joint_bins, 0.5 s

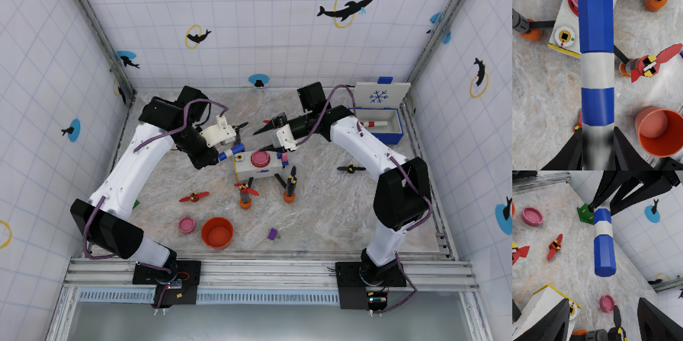R joints 27 103 87 -34 -63 -94, 315 23 255, -13 92 -36, 63 36 69, 47. L joints -24 86 93 -82 12 35, 261 154 246, 16 -29 -94, -86 -51 1, 20. Camera -172 14 950, 49 2 -87, 1 -100 -2

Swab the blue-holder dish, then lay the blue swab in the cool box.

128 128 128 128 128 128 132 128 128 128 128 128 128 0
